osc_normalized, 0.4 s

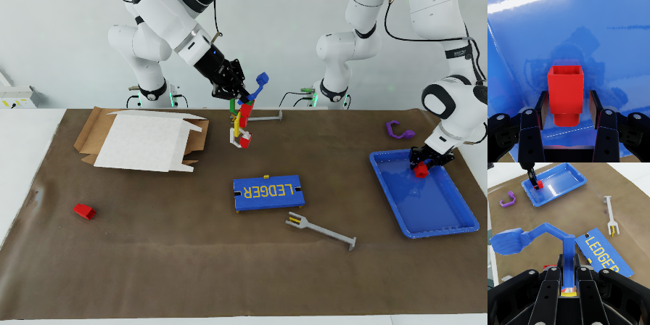R 435 -17 332, 20 68 -70, 91 -40 -13, 14. L 460 630 22, 0 0 -100, -18 -98 0, 47. Camera 1041 -46 876, -58 3 -82, 2 100 2

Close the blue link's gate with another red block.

[0.000, 0.000, 0.000, 0.000, 0.000, 0.000, 1.00, 0.001, -0.002, 0.000, 0.000, 0.000, 0.000, -0.09]
